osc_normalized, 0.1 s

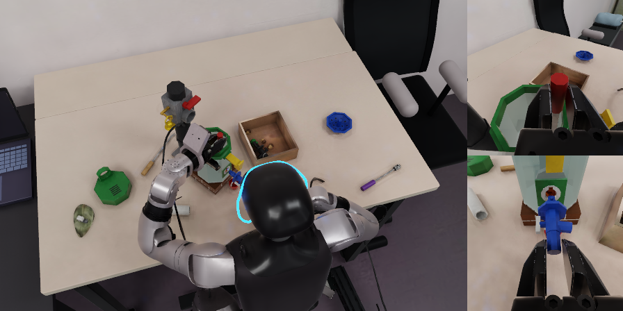R 240 -32 80, 73 49 -47, 56 -83 -1, 14. L 327 25 220, 54 -80 -26, -83 -56 0, 15. Camera -237 159 1067, 50 -15 -85, -29 -96 0

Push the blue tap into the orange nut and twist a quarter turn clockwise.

[0.008, -0.001, -0.004, -0.002, 0.004, -0.001, 1.00, 0.000, 0.000, 0.000, 0.000, 0.000, 0.000, 1.00]
